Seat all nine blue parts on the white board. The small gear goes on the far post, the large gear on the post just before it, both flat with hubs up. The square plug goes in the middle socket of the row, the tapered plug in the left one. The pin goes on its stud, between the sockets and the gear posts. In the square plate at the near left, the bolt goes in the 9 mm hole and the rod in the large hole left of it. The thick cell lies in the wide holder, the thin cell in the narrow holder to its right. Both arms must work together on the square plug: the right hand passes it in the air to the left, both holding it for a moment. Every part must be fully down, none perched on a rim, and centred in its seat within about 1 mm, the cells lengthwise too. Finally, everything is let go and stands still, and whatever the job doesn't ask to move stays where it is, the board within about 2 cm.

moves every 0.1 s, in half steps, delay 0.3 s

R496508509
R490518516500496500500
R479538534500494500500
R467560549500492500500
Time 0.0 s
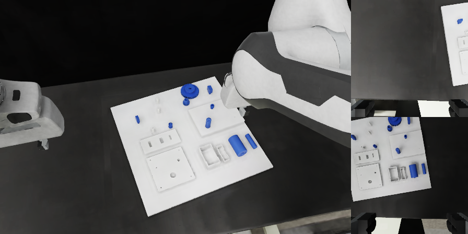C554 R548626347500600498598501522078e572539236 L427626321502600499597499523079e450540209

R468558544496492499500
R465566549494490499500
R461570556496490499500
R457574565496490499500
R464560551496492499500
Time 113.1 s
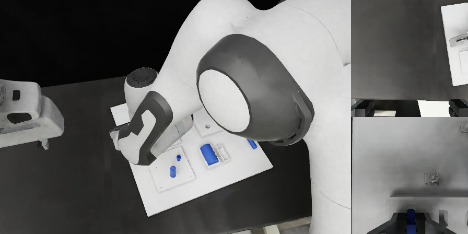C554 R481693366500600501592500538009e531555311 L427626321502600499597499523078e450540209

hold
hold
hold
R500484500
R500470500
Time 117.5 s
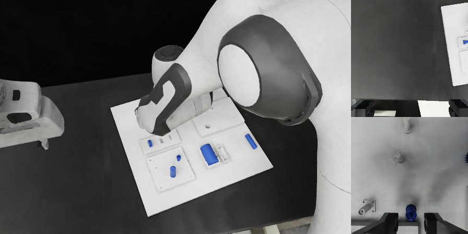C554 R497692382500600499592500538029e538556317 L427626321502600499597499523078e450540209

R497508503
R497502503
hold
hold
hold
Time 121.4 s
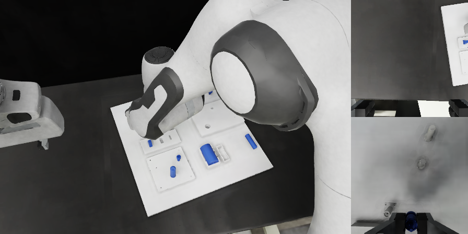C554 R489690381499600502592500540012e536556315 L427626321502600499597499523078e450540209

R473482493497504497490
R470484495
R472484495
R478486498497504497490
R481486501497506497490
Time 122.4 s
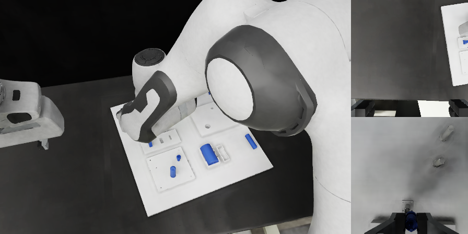C554 R485689378499600502592500540012e534555314 L427626321502600499597499523078e450540209

R487488503
R487488503
R492492500
R494494499
R497496497
R496496499
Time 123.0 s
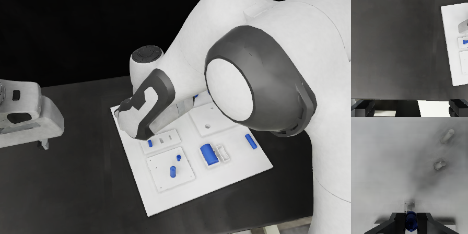C554 R484688378500600501592500539012e534555314 L427626321502600499597499523078e450540209

R496496499
R496496499
R496496499
R496496499
R498496500
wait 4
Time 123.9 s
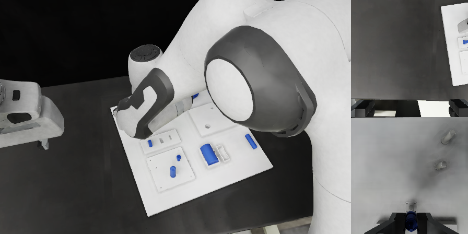C554 R483688378500600500592500538012e534555314 L427626321502600499597499523078e450540209

R500506500
R500510500
R500514500
R500520500
R500526500
R500530502
R500528502
R497524505
R496518507
R494516509
R494514509
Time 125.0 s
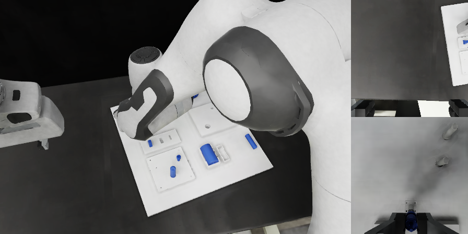C554 R484689378501600499593500538012e533556314 L427626321502600499597499523078e450540209

R496516507
R496516507
R496516507
R496516507
R496516507
R496516507
R496514507
R496512507
R497508505
R500506502
R500504500
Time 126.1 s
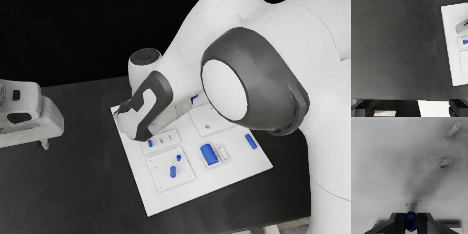C554 R483691378500600500592500538012e533557315 L427626321502600499597499523078e450540209

hold
hold
hold
R500498502501500502514
R500498502501500502511
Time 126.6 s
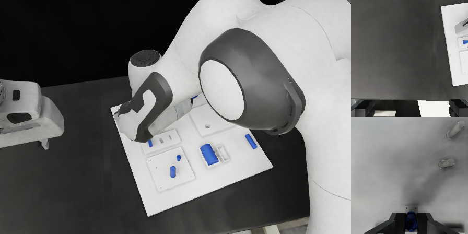C554 R483692378500600500592500538012e533558316 L427626321502600499597499523078e450540209

R500498502501500502510
hold
hold
R503500497
R503500497
R503500497
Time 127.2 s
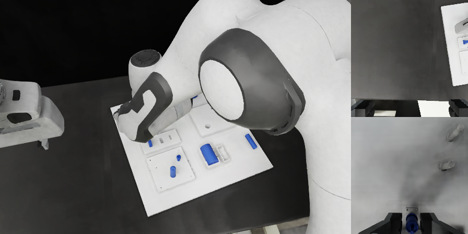C554 R483692379499600501592500538020e533558315 L427626321502600499597499523078e450540209

R503488497
R503476497
R506460500
R510444502
R530440522
R551444536
R568456548
R577470556495498497500
R574478558492498498500
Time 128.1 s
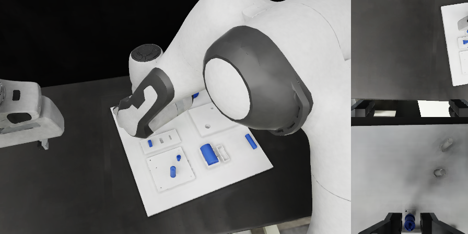C554 R483687382498600503593500538020e534556315 L427626321502600499597499523078e450540209

R569488561492498498510
R565494562494498499510
R558500558494498499506
R541504543494498499500
R532510537492496500500
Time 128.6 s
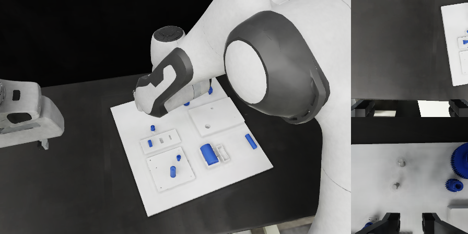C554 R497683393499600503593499537027e540555317 L427626321502600499597499523078e450540209

R525512531492496500500
R524512529494498500500
R520512526494498500500
R517510523494498500500
R514506518494498500500
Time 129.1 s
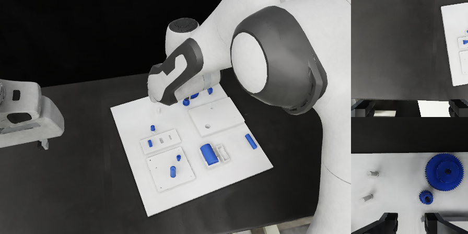C554 R505684401500600503593499537030e543557320 L427626321502600499597499523078e450540209

R511506515494498500500
R509508513494498500500
R510512511494498500500
R508512510494498500500
R506510508494498500500
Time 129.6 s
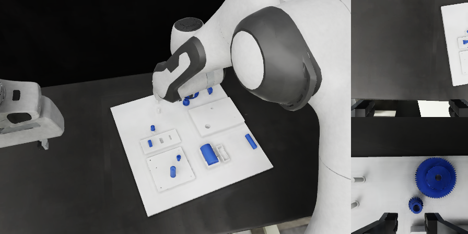C554 R508687405500600503593499537030e544559323 L427626321502600499597499523078e450540209

R504504507494498500500
R503500505
R503496505
R503496503
R503496503
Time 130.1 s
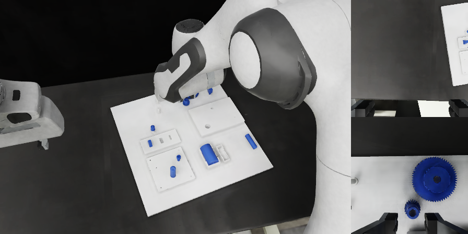C554 R509689406500600502593499537030e544561324 L427626321502600499597499523078e450540209

R503496503
R503496503
R503496503
R504496501
R503498503
R501498502
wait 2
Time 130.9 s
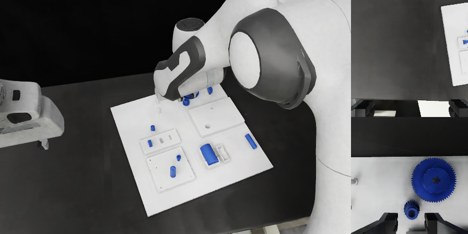C554 R509689406500600501593500537030e544561325 L427626321502600499597499523078e450540209

hold
R500508498
R500514500
R500518500
R500520502
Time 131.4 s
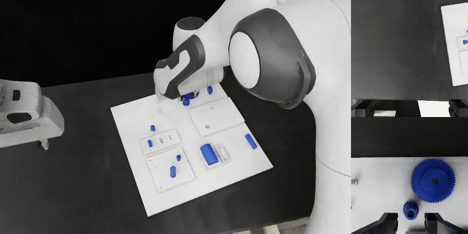C554 R509688406500600501593500538030e544561325 L427626321502600499597499523078e450540209

R500522502
R499522504
R499516504
R499510506
R499504506
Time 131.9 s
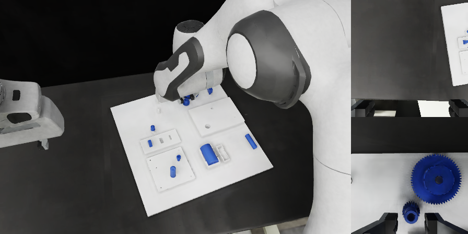C554 R510692406500600499593500538030e543563326 L427626321502600499597499523078e450540209

R499502506
R499500504
R499500504
R499500504
R499500504
R499500504
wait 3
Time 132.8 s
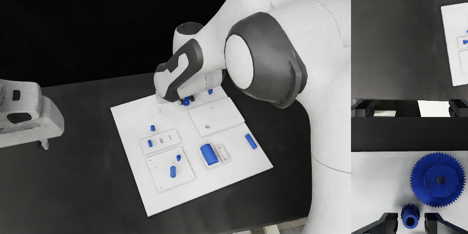C554 R510693406501600499593500538030e543564327 L427626321502600499597499523078e450540209

hold
hold
hold
hold
hold
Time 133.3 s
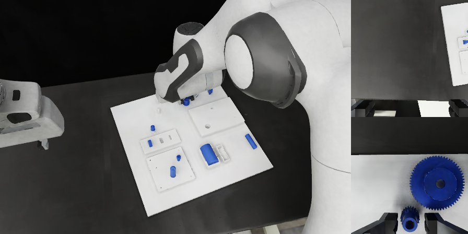C554 R509693407500600500593500538030e543564327 L427626321502600499597499523078e450540209

hold
R499500496500500500471
R499500496500500500471
R499500496500500500486
R501500496500500500486
R501500496500500500486
hold
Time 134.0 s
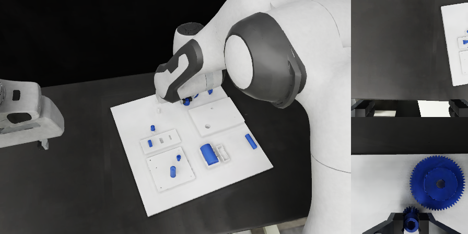C554 R509693407500600500593500538015e543564327 L427626321502600499597499523078e450540209

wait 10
R499488498
R499478498
R477464500
R458450504
R433444506
R418446506
R417452512
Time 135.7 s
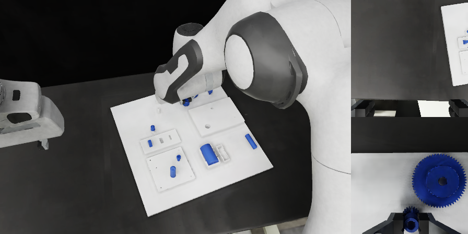C554 R508692406500600500592500538015e543563326 L427626321502600499597499523078e450540209

R439466513
R450476518
R458482518
R460486521
R460488521
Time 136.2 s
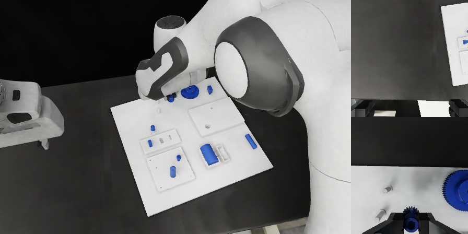C554 R496686404499600501592500540015e539561323 L427626321502600499597499523078e450540209

R462492521
R468496521
R470502521
R472504522
R472506522
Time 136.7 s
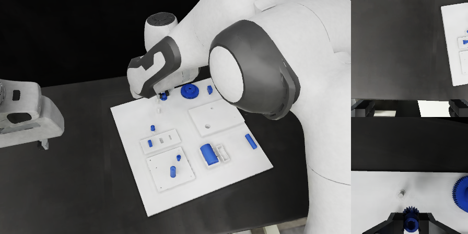C554 R490684404499600501592500540015e537562322 L427626321502600499597499523078e450540209

R472506522
R476504521
R480502522
R484498521
R488496522
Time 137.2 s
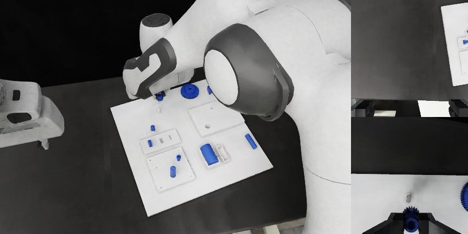C554 R487685404499600501592500540015e535563323 L427626321502600499597499523078e450540209

R489496520
R489496520
R489496520
R489496520
R489496520
R489496520
R490498516
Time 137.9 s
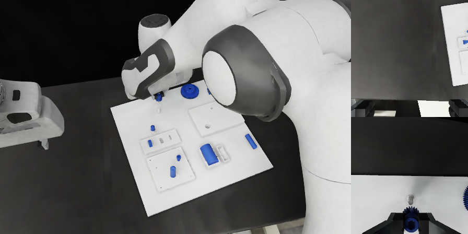C554 R487685405499600501592500540015e535564323 L427626321502600499597499523078e450540209

R495500511
R499500506
R503500503
R506498501
R506496500
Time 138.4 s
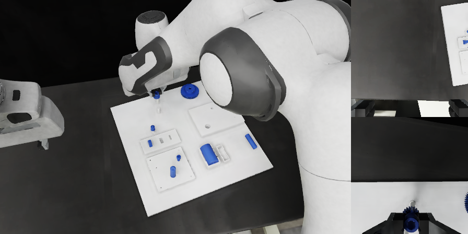C554 R485685407500600500593500537015e534565324 L427626321502600499597499523078e450540209

R506496500
R504496499
R503496497
R501496496
R503496497
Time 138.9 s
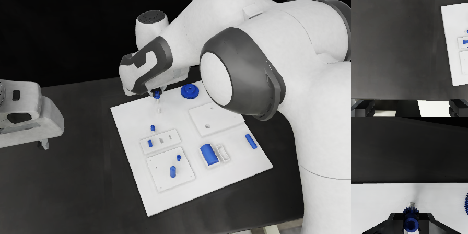C554 R485685407500600500593500537015e534566325 L427626321502600499597499523078e450540209

R503496497
R503496497
R503496497
R502504499
R502510499
R502514499
R502518499
R500522500
R500522502
R499516504
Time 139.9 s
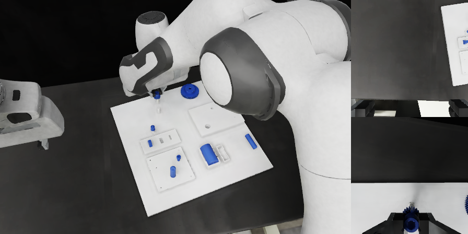C554 R485686407500600499593500538015e534566325 L427626321502600499597499523078e450540209

R497510505
R497508505
R497508505
R497508505
R499508506
R499508504
R500506502
hold
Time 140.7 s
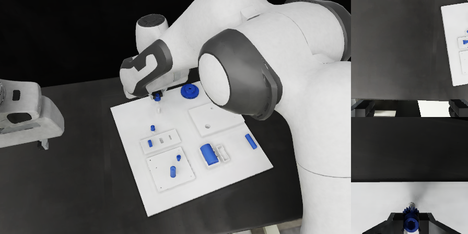C554 R485688407500600499593500538015e534567326 L427626321502600499597499523078e450540209

hold
R498496501
R500494502
R500496502
R500496500
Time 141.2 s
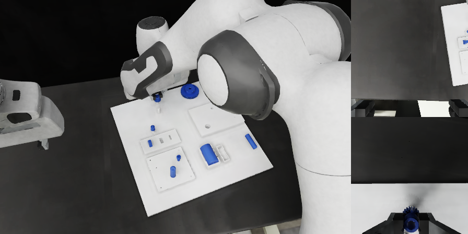C554 R485690407500600500593500538015e534568326 L427626321502600499597499523078e450540209

R500496500
R500496500
R500496500
R500502500
R500508500
R500514498
R500518498
R500520498
R500520498
R500514498
R500510498
R500504498
hold
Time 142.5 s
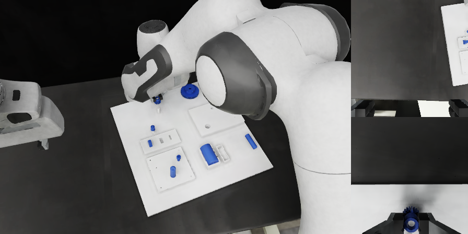C554 R485692407500600500593500538015e533570327 L427626321502600499597499523078e450540209

hold
hold
R500504498
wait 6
R500502498
R500498498
R500498498500500500514
R500498498500500500510
R500498498500500500510
hold
R500492502
R500490502
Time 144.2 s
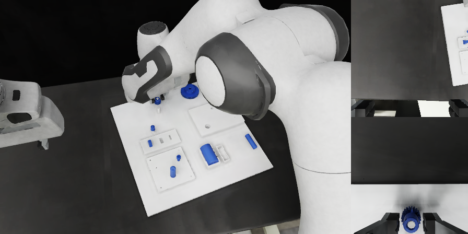C554 R485693407500600500593500538026e533570328 L427626321502600499597499523078e450540209

R500490502
R500490502
R500480502
R500470502
R509456504
R519442507
R546442516
R573444522
R577456515
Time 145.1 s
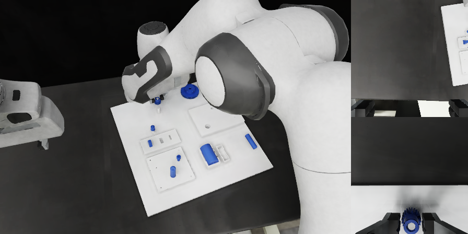C554 R485693408499600501593500538024e534570328 L427626321502600499597499523078e450540209

R589468516497496497500
R590476512495496497500
R586480509494494499500
R569480505494494499500
R560484501494496499524
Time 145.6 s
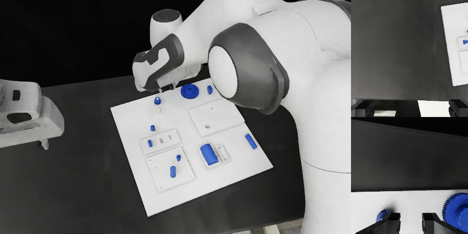C554 R495687414499600503593500536024e538567328 L427626321502600499597499523078e450540209

R550484498496496499524
R542488496496496499513
R540488496496496499500
R536488495496496499500
R530488495496496499500
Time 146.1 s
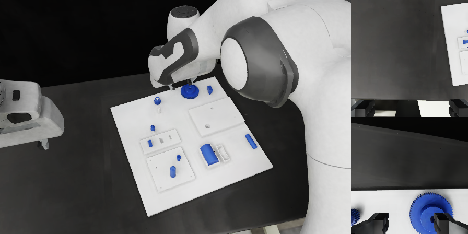C554 R506688418500600502593500536050e543567329 L427626321502600499597499523078e450540209

R526492494496496501500
R524496494496496501500
R524502494496496501500
R522504495496496501500
R516502494
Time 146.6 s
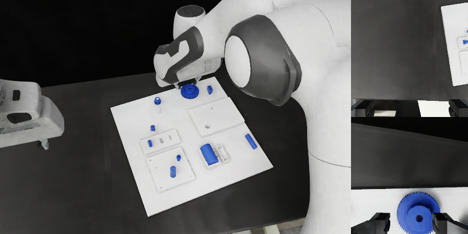C554 R510688419500600502593499536047e544567330 L427626321502600499597499523078e450540209

R512500495
R509496496
R509494496
R509494496
R509494496
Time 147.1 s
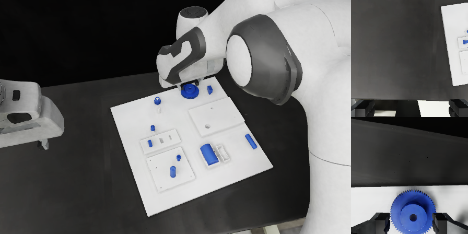C554 R512689419500600501593499536047e545567330 L427626321502600499597499523078e450540209

R509494496
R509494496
R507494496
R505494495
R501494494
R501494494
R500494494
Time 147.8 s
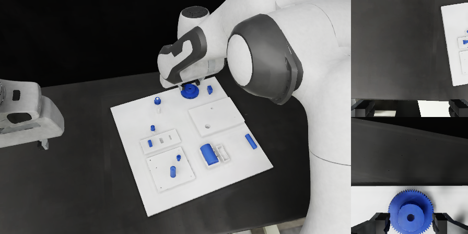C554 R513689419500600501593500538047e545568331 L427626321502600499597499523078e450540209

R501494494
R501494494
R501494494
R501492496
R501492496
R501492496
R501494496
R501494496
R501496496
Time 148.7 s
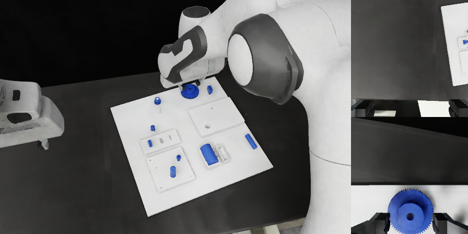C554 R513689419499600500593501538047e545567331 L427626321502600499597499523078e450540209

R499504498
R499512498
R499518498
R498522500
R497526503
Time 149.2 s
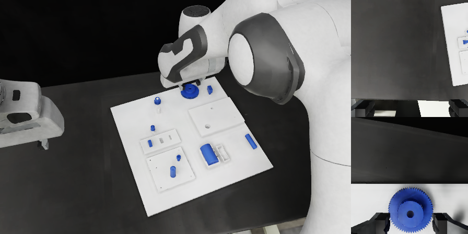C554 R513689419499600500593501538047e545567330 L427626321502600499597499523078e450540209

R496530507
R496528509
R495526511
R495522513
R495518513
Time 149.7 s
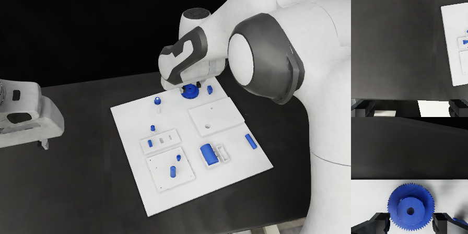C554 R513690417500600499593501538047e545567330 L427626321502600499597499523078e450540209

R494516515
R494516515
R494514515
R492512515
R492512515
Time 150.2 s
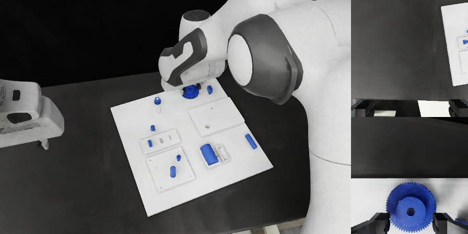C554 R513692417500600498593501538047e545568331 L427626321502600499597499523078e450540209

R492512515
R492512515
R492512515
R495512513
R495508511
R496504507
R497500505
R497500505
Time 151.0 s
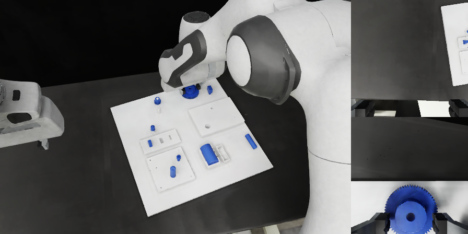C554 R513693418499600500593501538047e545569331 L427626321502600499597499523078e450540209

R497498505
R497500503
R497500503
R497500503
R497500503
R497500503
R497500503
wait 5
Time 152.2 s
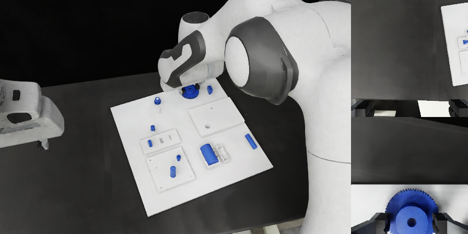C554 R513693418499600500592501538047e545569332 L427626321502600499597499523078e450540209

R502498500500500500460
R500498500500500500460
R500498498500500500467
R500500498500500500467
R500500498500500500467
hold
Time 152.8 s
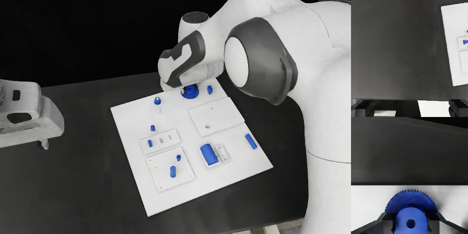C554 R513693419499600500592500538033e544570332 L427626321502600499597499523078e450540209

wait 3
R500488498
R500476498
R483462485
R470448472
R451444450
R439446431
R441452421
R443460415
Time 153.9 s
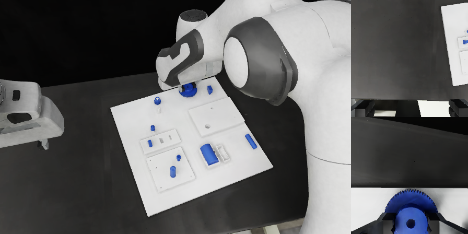C554 R510691419499600502592500538034e544568331 L427626321502600499597499523078e450540209

R447466416
R454470422
R471474437
R477480445
R483484452
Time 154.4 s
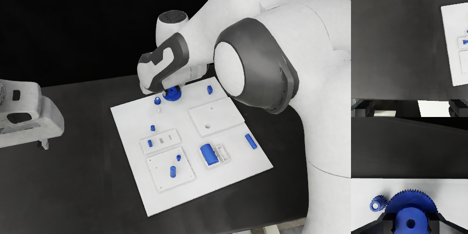C554 R496686409499600502592500539034e539564325 L427626321502600499597499523078e450540209

R485486455
R486486459
R489486462
R492486467
R495490470
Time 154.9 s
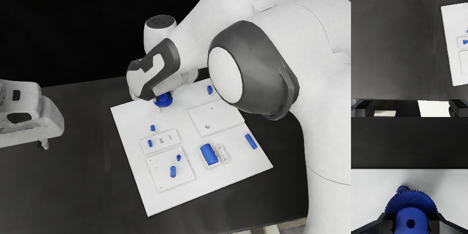C554 R490685403499600500592500538034e537562322 L427626321502600499597499523078e450540209

R497492470
R497496472
R497496472
R500494477
R501492480
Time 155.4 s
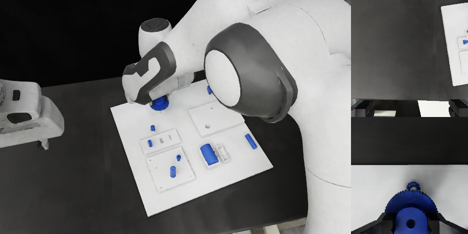C554 R487686400499600500592501538033e535561321 L427626321502600499597499523078e450540209

R502492482
R504490484
R504490484
R504490484
R504490484
R504490484
R506490485
R505490489
R506492493
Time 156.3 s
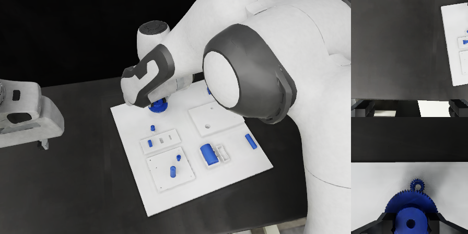C554 R486686398499600500593501538033e535561321 L427626321502600499597499523078e450540209

R507494498
R506496500
R506498500
R506498500
R504498501
